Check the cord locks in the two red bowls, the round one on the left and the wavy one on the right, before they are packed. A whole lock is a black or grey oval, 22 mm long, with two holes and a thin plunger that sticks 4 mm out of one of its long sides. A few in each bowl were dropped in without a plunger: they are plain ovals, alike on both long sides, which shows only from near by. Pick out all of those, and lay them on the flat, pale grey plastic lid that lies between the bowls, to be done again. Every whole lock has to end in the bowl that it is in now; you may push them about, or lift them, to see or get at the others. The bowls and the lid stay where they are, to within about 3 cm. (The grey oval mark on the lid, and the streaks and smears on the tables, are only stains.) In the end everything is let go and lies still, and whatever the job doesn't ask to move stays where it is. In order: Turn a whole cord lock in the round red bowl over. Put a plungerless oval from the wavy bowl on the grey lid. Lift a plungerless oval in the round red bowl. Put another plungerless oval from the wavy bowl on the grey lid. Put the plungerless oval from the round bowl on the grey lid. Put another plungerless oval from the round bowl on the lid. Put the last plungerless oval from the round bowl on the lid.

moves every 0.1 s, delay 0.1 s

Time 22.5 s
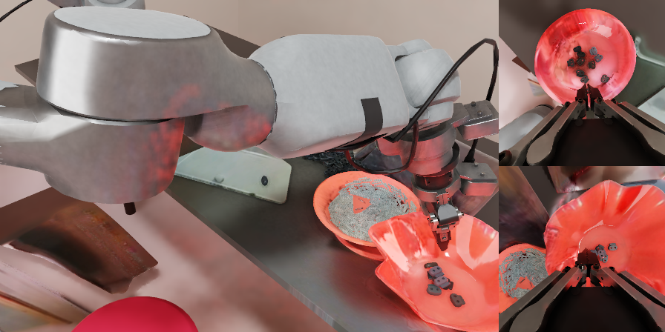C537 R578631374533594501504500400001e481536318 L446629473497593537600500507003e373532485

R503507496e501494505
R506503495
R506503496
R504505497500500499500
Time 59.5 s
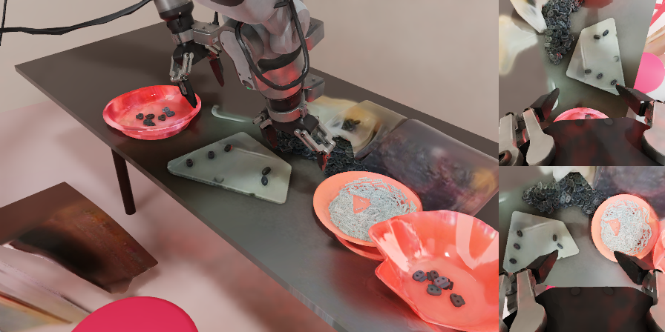C537 R525617412522594526577500436100e475486331 L483616463530594483453500412100e380499480

done
